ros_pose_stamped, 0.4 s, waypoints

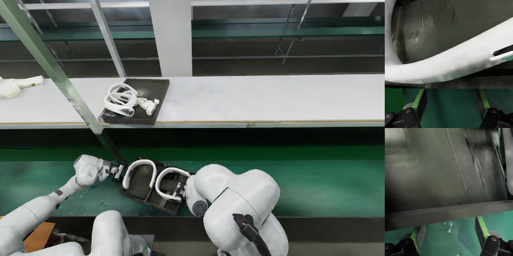R 302 -28 41, 48 17 -86, 83 -41 38, 79. L 434 414 36, 12 -59 -80, -92 23 -30, 78. Camera -46 -66 1078, 66 2 -75, 1 -100 -2
right_pose: {position: {x: 0.3017, y: -0.0277, z: 0.0408}, orientation: {x: 0.800, y: 0.538, z: 0.257, w: 0.066}}
right_gripper: {position: 0.0789}
left_pose: {position: {x: 0.4335, y: 0.4139, z: 0.0359}, orientation: {x: 0.549, y: -0.774, z: 0.288, w: 0.128}}
left_gripper: {position: 0.0783}

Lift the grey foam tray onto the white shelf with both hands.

right_pose: {position: {x: 0.3175, y: -0.0036, z: 0.0488}, orientation: {x: 0.791, y: 0.543, z: 0.274, w: 0.065}}
right_gripper: {position: 0.0784}
left_pose: {position: {x: 0.4318, y: 0.3899, z: 0.0379}, orientation: {x: 0.543, y: -0.768, z: 0.304, w: 0.150}}
left_gripper: {position: 0.0790}
